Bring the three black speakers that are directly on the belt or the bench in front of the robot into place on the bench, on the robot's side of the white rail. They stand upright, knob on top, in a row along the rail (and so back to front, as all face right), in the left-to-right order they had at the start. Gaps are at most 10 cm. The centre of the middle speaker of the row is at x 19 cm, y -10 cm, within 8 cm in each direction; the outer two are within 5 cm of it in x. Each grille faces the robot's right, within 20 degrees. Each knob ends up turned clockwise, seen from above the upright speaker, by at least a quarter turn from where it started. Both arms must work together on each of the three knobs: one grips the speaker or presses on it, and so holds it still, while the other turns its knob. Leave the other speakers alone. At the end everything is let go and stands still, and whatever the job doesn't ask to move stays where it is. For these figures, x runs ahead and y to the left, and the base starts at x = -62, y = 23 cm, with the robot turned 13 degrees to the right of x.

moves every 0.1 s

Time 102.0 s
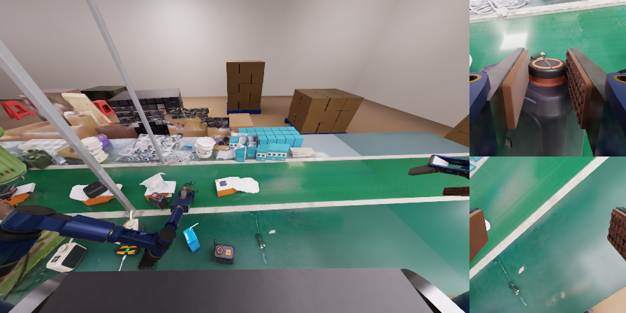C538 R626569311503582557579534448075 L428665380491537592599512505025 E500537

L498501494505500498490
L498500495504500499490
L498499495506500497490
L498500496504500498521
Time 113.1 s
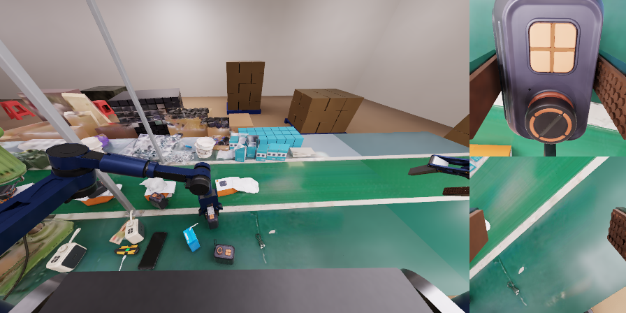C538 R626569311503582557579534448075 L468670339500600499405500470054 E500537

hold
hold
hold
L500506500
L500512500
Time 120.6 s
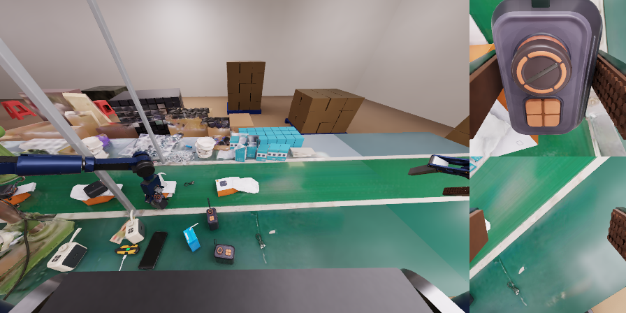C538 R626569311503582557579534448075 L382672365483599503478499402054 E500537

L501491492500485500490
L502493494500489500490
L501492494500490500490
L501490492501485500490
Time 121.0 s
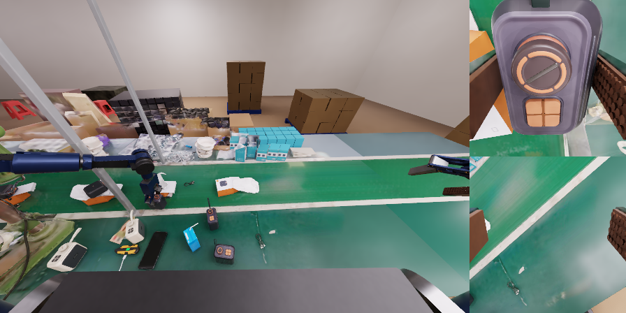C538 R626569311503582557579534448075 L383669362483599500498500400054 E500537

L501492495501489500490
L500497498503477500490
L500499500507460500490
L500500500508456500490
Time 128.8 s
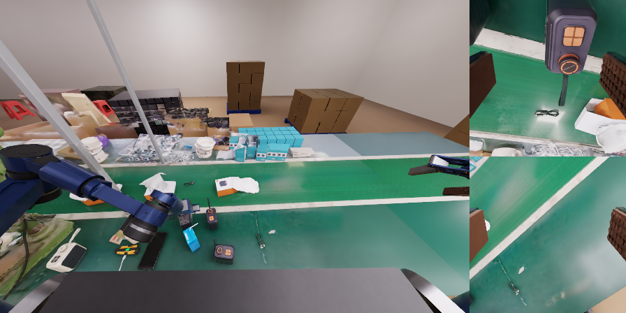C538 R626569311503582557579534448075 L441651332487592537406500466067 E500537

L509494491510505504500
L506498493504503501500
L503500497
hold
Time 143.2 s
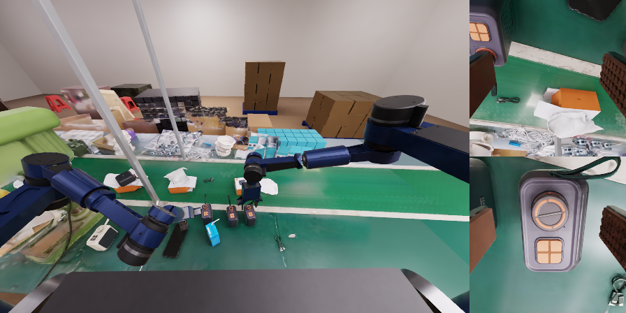C538 R518664348500600499598500519067 L444649329486588546404500471067 E500537

R498487507
R499487507
R499487506
R498487506
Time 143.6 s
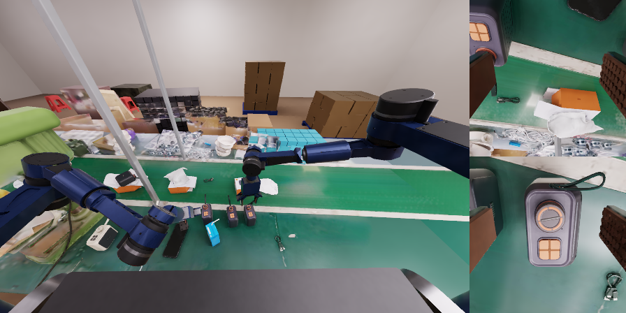C538 R517659351500600499598500519067 L444649329486588546404500471067 E500537

R498488506
R499493503
R500498501
hold
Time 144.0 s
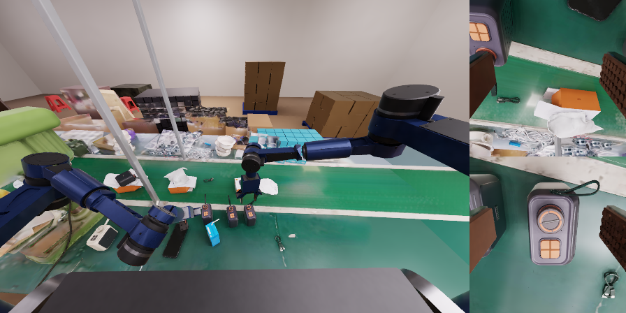C538 R517656352500600500598500519067 L444649330486588546404500471067 E500537

hold
L502501501
L507503505
L516506508
L524508511500501501500
L531510513
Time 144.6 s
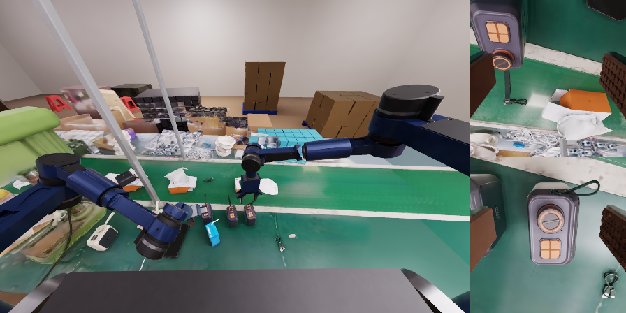C538 R517656352500600500598500519067 L452652334486588546404499471067 E500537

L538511515501502500500
L544511514
L548511513500502500500
L552511511500503501500
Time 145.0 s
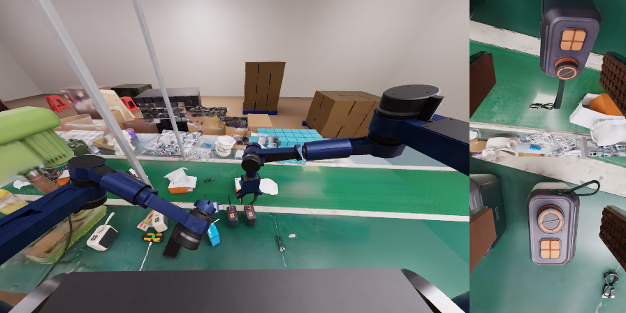C538 R517656352500600500598500519067 L467657339486587547404499473067 E500537

L554510508
L556508504501502500500
L555506501
L553506497501502500500
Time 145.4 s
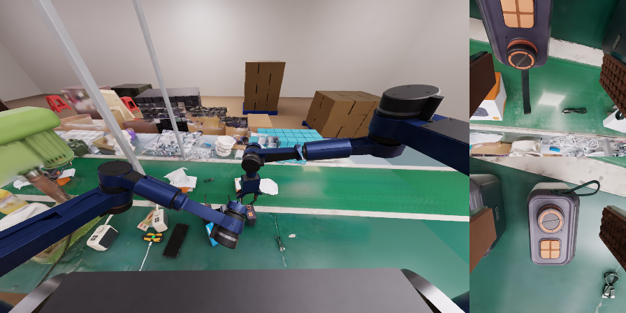C538 R517656352500600500598500519067 L493661343487587548403499476067 E500537

L551504495501503500500
L547503492
L542502490500502499500
L536501489
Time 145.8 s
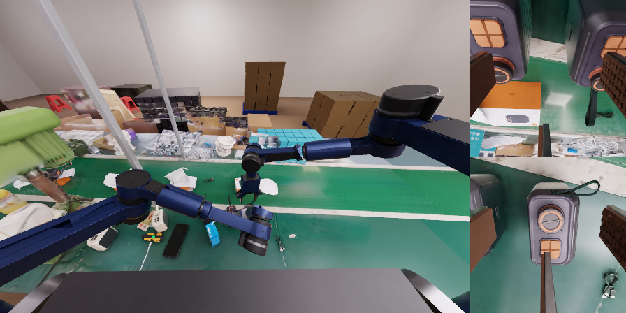C538 R517656352500600500598500519067 L509662340489586549402500479067 E500537

L530500489501502500500
L524499490
L517499492
L510499496
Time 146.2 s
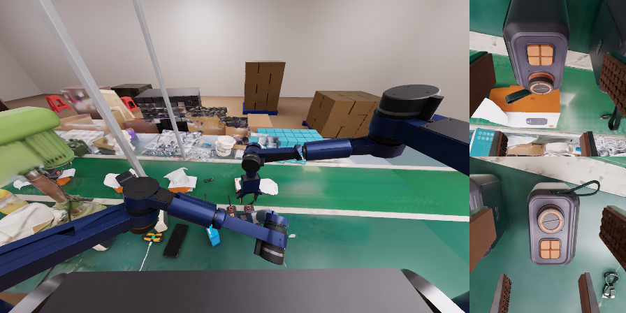C538 R517656352500600500598500519067 L520662337490586550402500480067 E500537

L504500498
hold
hold
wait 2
R502500497 L502501505500501500500
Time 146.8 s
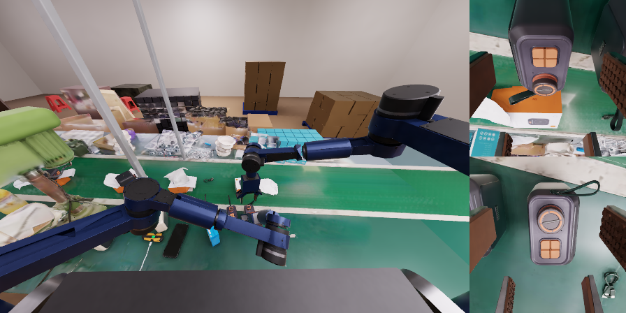C538 R517656352500600500598500519067 L520662336490586550402500480067 E500537

R504500494 L505501509500502500500
R503505495500500500495 L503506506
R501510497500500500495 L501512501
R500512497500500500495 L500515499
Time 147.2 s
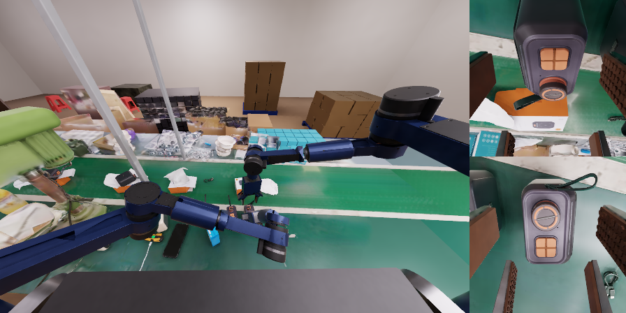C538 R518658351500600500598500519063 L522666339491586550402500482067 E500537

R500512497500500500489 L499515499
R501513497500500500489 L499515499
R501513497500500500489 L500514499
R500512497500500500489 L500514499
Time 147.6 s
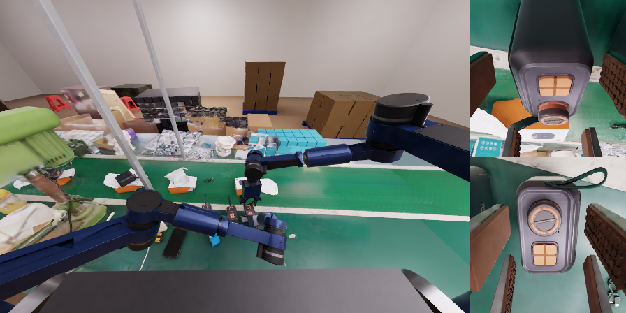C538 R519664350500600500598500519049 L522671339491586550402500482067 E500537

R500511497500500500490 L500513500
R500506498500500500489 L499507499500500500495
R500501499500500500489 L499502499500500500495
R500500500500500500489 L500500500500500500489
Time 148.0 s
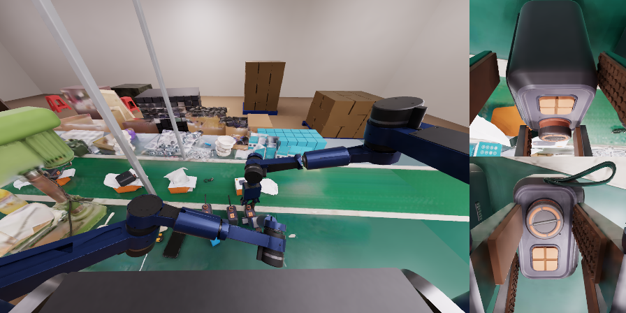C538 R519666349500600500598500519034 L522674338491586550402500483063 E500537

R500500500500500500489 L500500500500500500489
R500500500500500500489 L500500500500500500489
R500500500500500500489 L500500500500500500489
R500500500500500500489 L500500500500500500495
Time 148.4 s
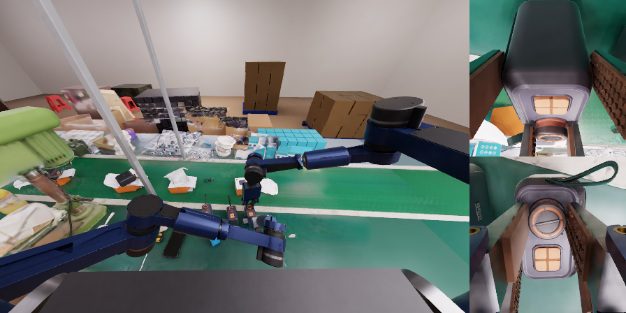C538 R519666349500600500598500519025 L522674338491586550402500482054 E500537

R500500500500500500495 L500500500500500500495
R500500500500500500495 L500500500500500500495
R500500500500523500495 L500500500500500500505
R500500500500547500505
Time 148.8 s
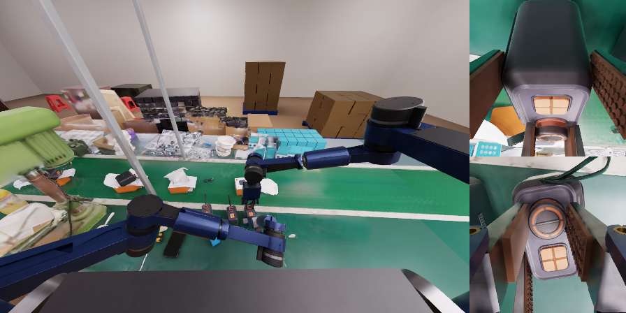C538 R519666349500600500600500493025 L522674338491586550402500482054 E500537

R500500500500552500500
R500500500500551500500
R500499500500552500500
R500500500500552500500
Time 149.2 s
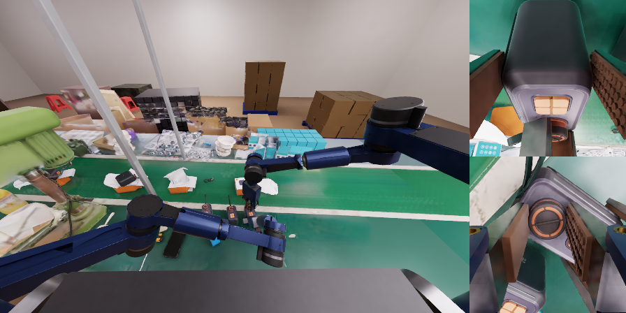C538 R519666349501600500563500422025 L522674338491586550402500482054 E500537

R499500500500551500500
R499500500500552500500
R500500500500552500500
R500500500500551500500
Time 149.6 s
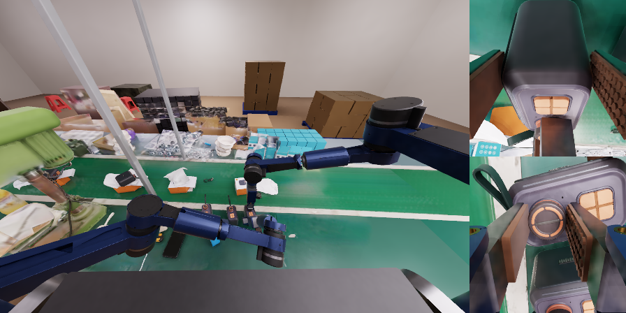C538 R519666349501600500487500401025 L522674338491586550402500482054 E500537

R500500500500528500516 L500500500500500500514
R500500500500505500516 L500500500500500500513
R500500500500500500513 L500499500500500500510
hold
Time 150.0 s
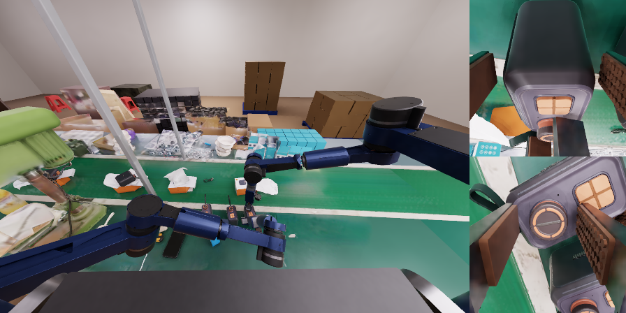C538 R519666349501600500473500404039 L522674338491586550402500482066 E500537

hold
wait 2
R500494502 L500494500
R500489502 L500488500
R499487503 L500485501
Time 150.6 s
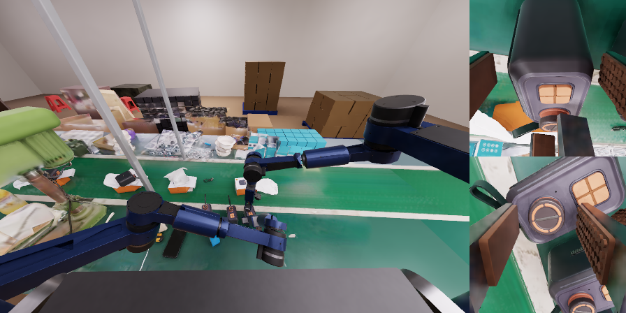C538 R518664349501600500473500404039 L522672338491586550402500483066 E500537

R499487503 L500485501
R499487502 L501485501
R500487503 L501485501
R500487503 L500485501
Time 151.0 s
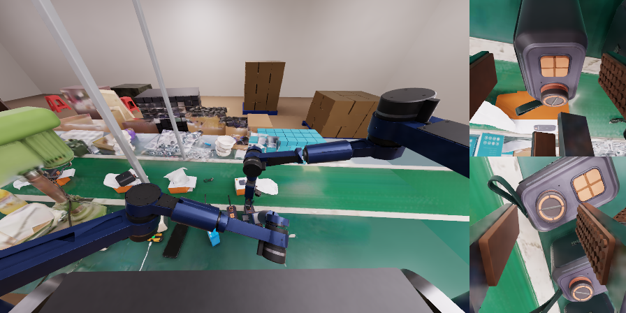C538 R518658350501600500473500404039 L522665338491586550402500483066 E500537

R500489503 L500487501
R500494502 L500493501
L500498501
L500499500
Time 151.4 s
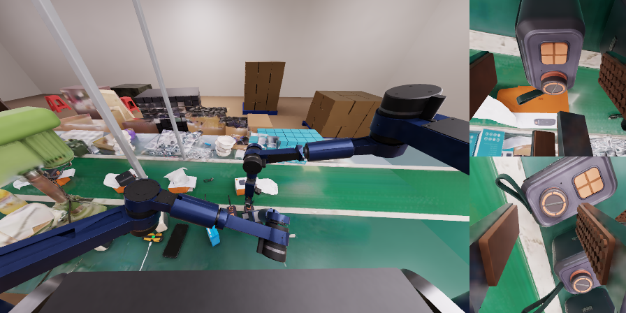C538 R518656351501600500473500404039 L522663339491586550402500483066 E500537

hold
B499505500
B499510500
B499515500
B498518500
B498519500
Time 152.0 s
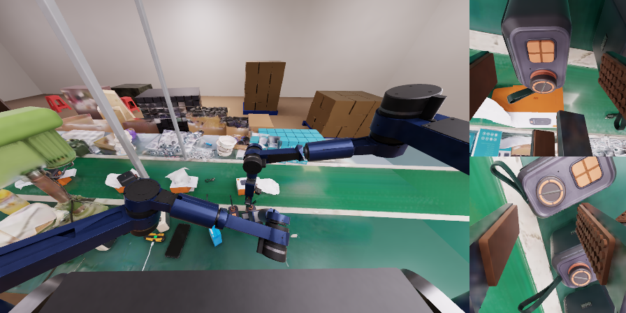C538 R519656353501600500473500404039 L523662341491586550401500483066 E500537

B498519500
B498520500
B498520500
B498520500
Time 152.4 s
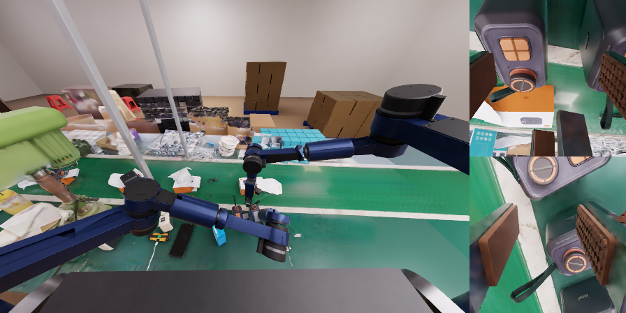C538 R517658349501600500473500404039 L521665337491586550401500483066 E500537

B498519500
B498519500
B497519500
B497519500
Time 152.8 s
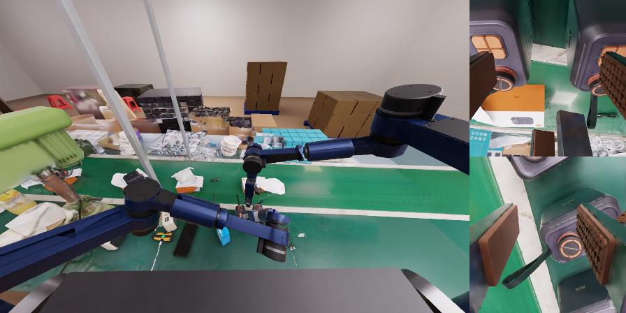C538 R513659350501600500472500404039 L517665338492586550401500484066 E500537

B497519500
B498519500
B498519500
B498519500
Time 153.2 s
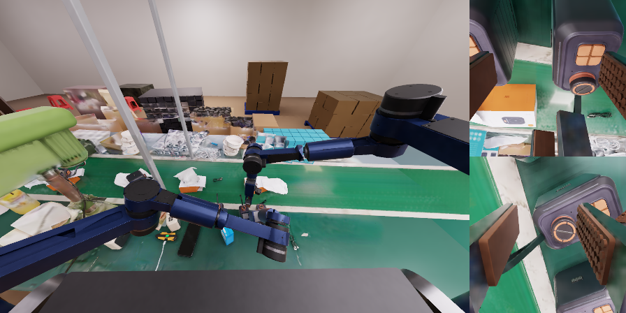C538 R520658350501600500474500403039 L524664338491586550402500482066 E500537

B498520500
B498520500
B498520500
B498514500
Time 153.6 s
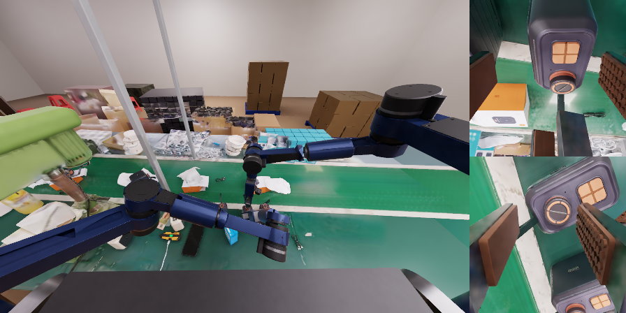C539 R517661347501600500473500404039 L521667335491586550401500483066 E500537

B498509500
hold
hold
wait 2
R500505499 L500506500
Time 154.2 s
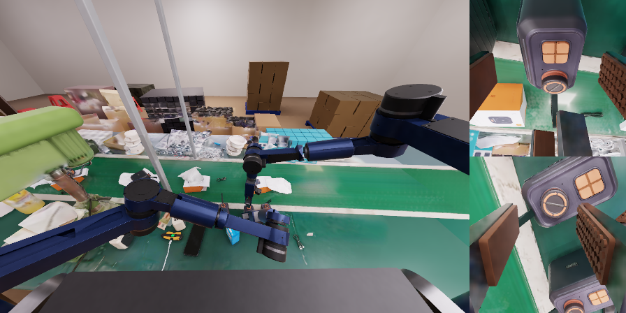C538 R520657349501600500473500404039 L524664337491586550401500483066 E500537

R500510498 L500512500
R500512497 L499515499
R500513497 L499515499
R499513497 L499515499
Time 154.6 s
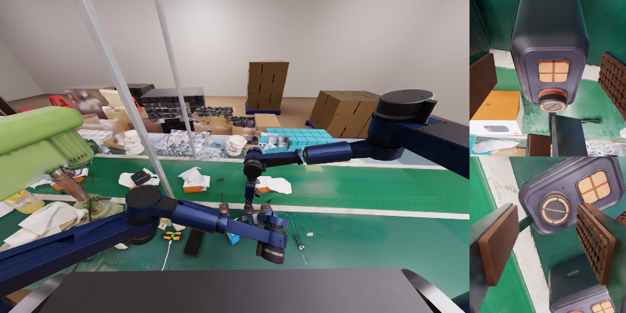C538 R520662349501600500472501404039 L523669337491586550402500483066 E500537

R500513497 L499514499500499500500
R500512497 L499514499
R500510497 L499512498
R500505499500500501495 L499507499500500500495
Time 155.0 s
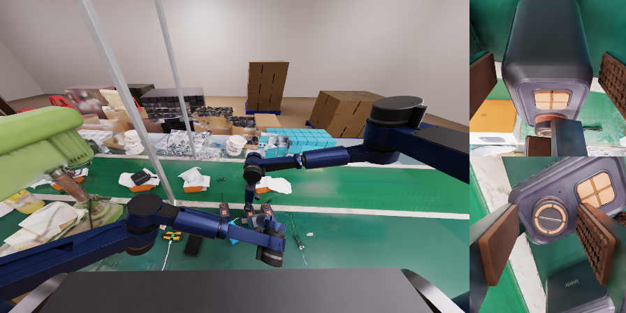C538 R520666347500600500472500404039 L523674337491586550402500482066 E500537

R500502500500500501495 L500502499500500500495
R500500500500500500495 L500500500500500500489
R500500500500500500489 L500500500500500500489
R500500500500500500495 L500500500500500500489
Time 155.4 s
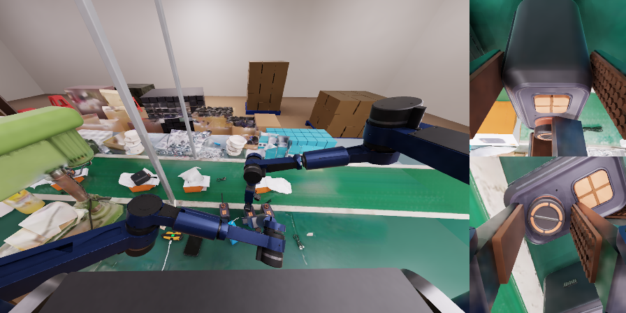C538 R520666347500600500473500404029 L523675337491586550402500482054 E500537

R500500500500500500489 L500500500500500500489
R500500500500500500489 L500500500500500500495
R500500500500500500489 L500500500500500500495
R500500500500500500489 L500500500500500500495
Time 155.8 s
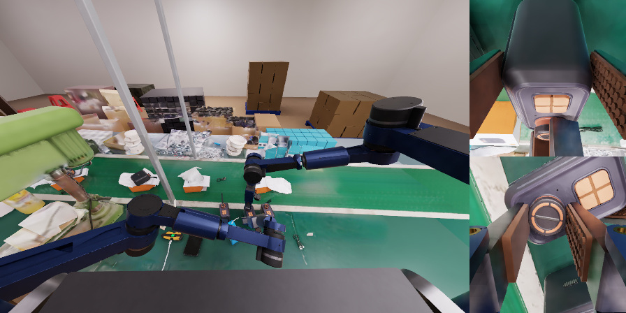C538 R520666347500600500473500404025 L523675337491586550402500482054 E500537

R500500500500500500505 L500500500500500500505
hold
R500500499500520500500
R500500500500540500500
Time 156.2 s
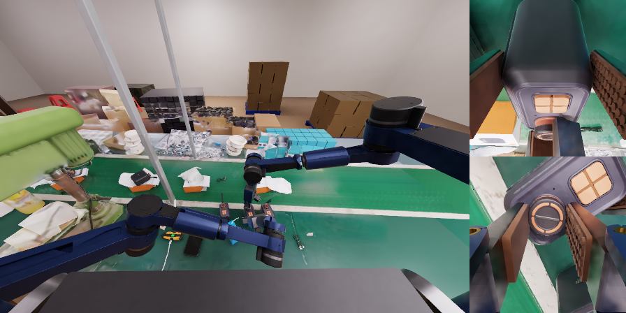C538 R520666347500600500452500412025 L523675337491586550402500482054 E500537

R500499500500544500500
R500500500500544500500
R500500500500544500500
R500500500500544500500
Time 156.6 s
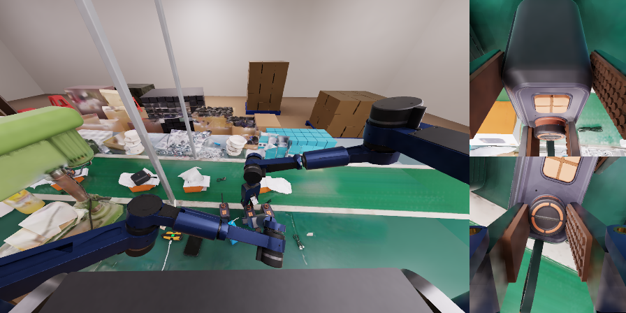C538 R520666348500600501410500456025 L523675337491586550402500482054 E500537

R500500500500544500500
R500500500500544500500
R500500500500544500500
R500499500500544500500
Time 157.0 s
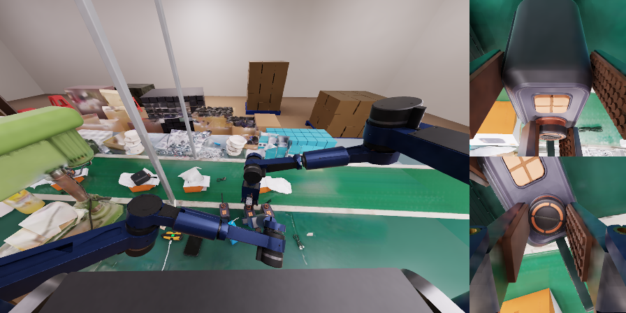C538 R520666348501600501405500532025 L523675337491586550402500482054 E500537

R500499500500543500500
R500500500500543500500
R500500500500524500516 L500499500500500500514
R500500500500505500516 L500499500500500500513
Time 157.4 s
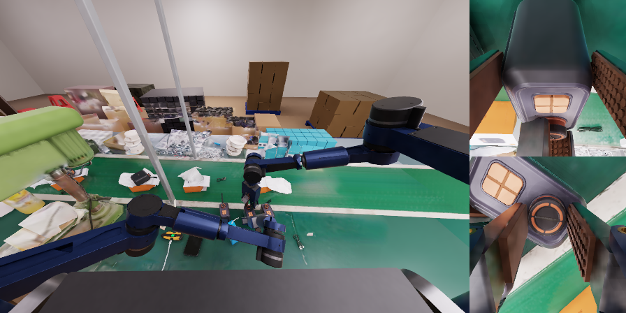C538 R520666347501600500430500571032 L523675337491586550402500482060 E500537

R500500500500500500513 L500500500500500500511
hold
hold
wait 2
R500495502 L500494500499500500500
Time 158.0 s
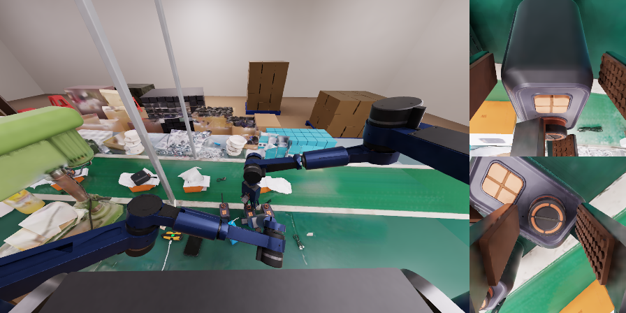C538 R520666347501600500430500571039 L523675337491586550402500482066 E500537

R499490503 L500488500497500500500
R499488504 L500484502497500499500
R499488504 L500484502498500499500
R499490504 L500487501498500500500
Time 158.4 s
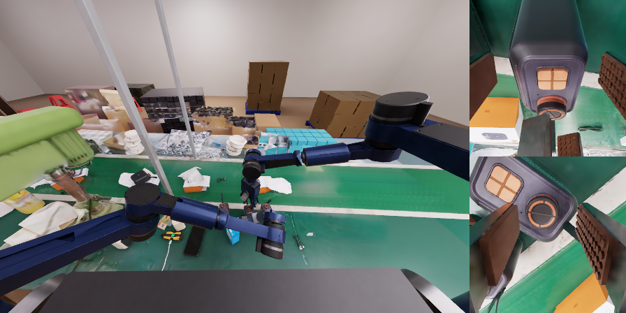C538 R519662348501600500429501571039 L523669336492588546402500482066 E500537

R499490504 L501487501498500500500
R500489503 L501486501497500499500
R500488504 L500485501
R499488504 L500484502498500500500
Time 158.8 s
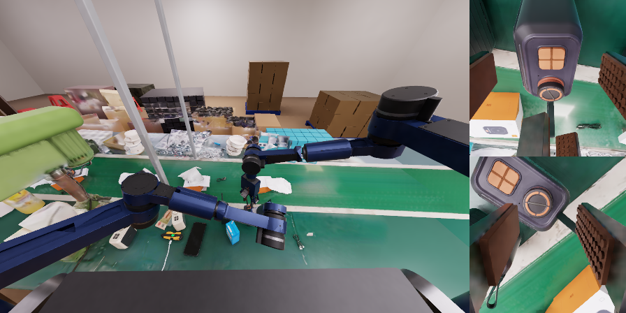C538 R519658349501600500429501571039 L523664336492590543402500482066 E500537

R499489503 L500487501497500500500
R500494502 L500493501
L500498501
hold
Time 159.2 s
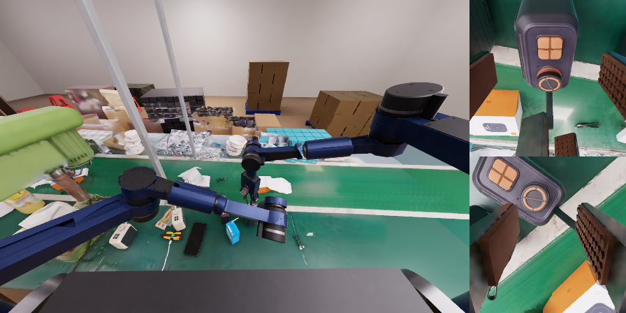C538 R519656350501600500429501571039 L523661337492591541402500481066 E500537

hold
B500506500
B500511500
B500516500
B501518500
B501519500
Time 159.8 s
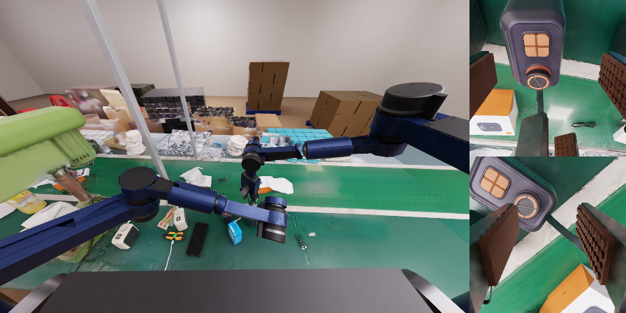C538 R517655352501600500428501570039 L521660338491591541402500480066 E500537

B501519500
B501519500
B501519500
B501519500
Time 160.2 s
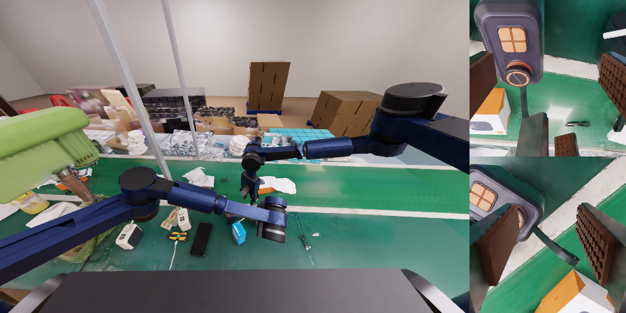C538 R521656349501600500429501570039 L524662335492591541402500480066 E500537

B501519500
B501519500
B501519500
B501519500
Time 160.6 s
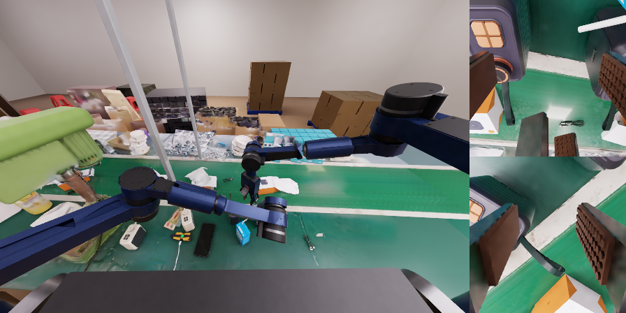C538 R518654354501600500429501570039 L521659341492591541402500481066 E500537

B501519500
B501519500
B501519500
B501519500
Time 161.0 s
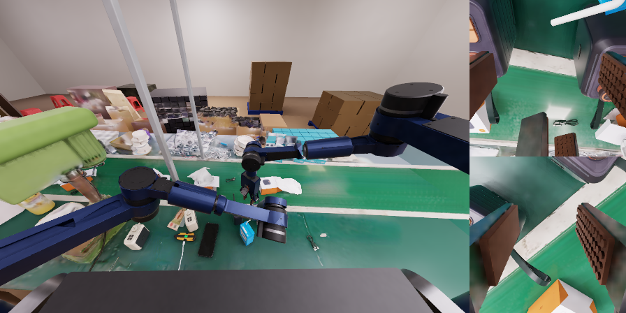C537 R516652356501600500428501570039 L520658342491591541402500480066 E500537

B501519500
B501519500
B501519500
B501519500
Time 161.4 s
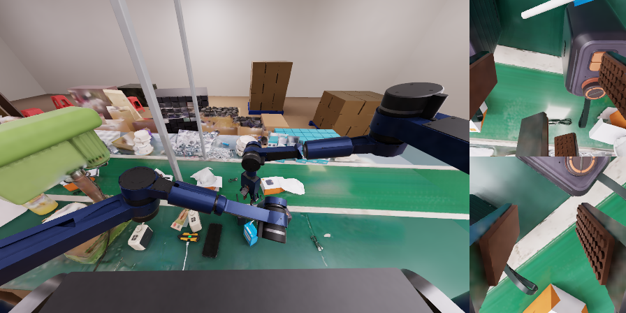C538 R518655354501600500429501570039 L522660340492591541402500481066 E500537

B501519500
B501519500
B501519500
B501519500
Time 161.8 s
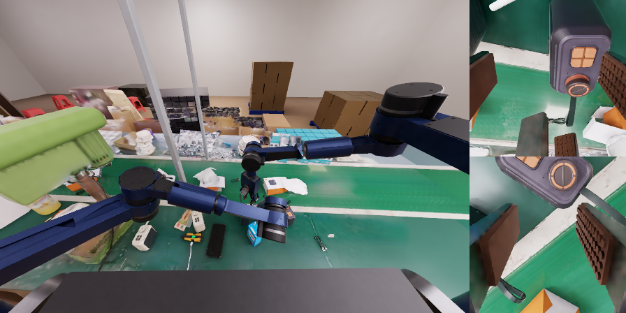C538 R516653350501600500429501570039 L520658337492591541402500481066 E500537

B501519500
B501519500
B501519500
B501515500
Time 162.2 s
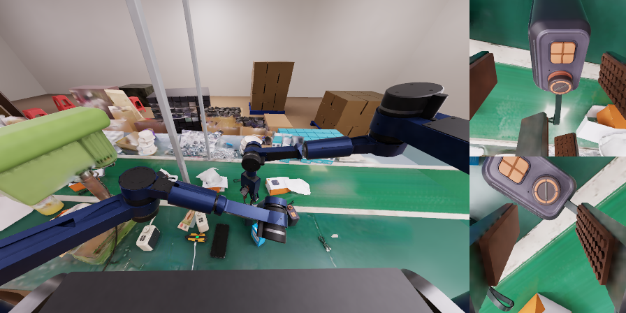C538 R519657353501600500428501569039 L523662339491591541402500479066 E500537

B501510500
B500505500
hold
hold
